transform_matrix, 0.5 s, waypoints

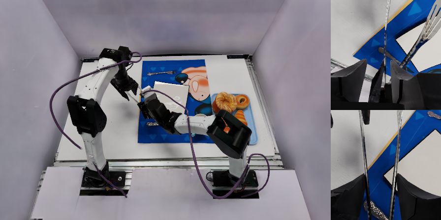R 340 110 113, 75 54 -39, 59 -81 2, 48. L 375 188 163, 6 5 -100, 68 -73 0, 39. Camera -110 -1 898, 48 2 -88, 0 -100 -2
right matrix: 0.307 0.592 0.746 0.340 0.249 -0.806 0.537 0.110 0.919 0.021 -0.394 0.113; gripper: 0.048
left matrix: 0.726 0.685 0.060 0.375 0.683 -0.729 0.051 0.188 0.078 0.004 -0.997 0.163; gripper: 0.039

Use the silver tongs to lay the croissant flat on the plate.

right matrix: 0.457 0.312 0.833 0.301 0.141 -0.950 0.278 -0.022 0.878 -0.010 -0.478 0.179; gripper: 0.047
left matrix: 0.842 0.487 0.233 0.279 0.472 -0.874 0.120 0.320 0.262 0.009 -0.965 0.237; gripper: 0.040
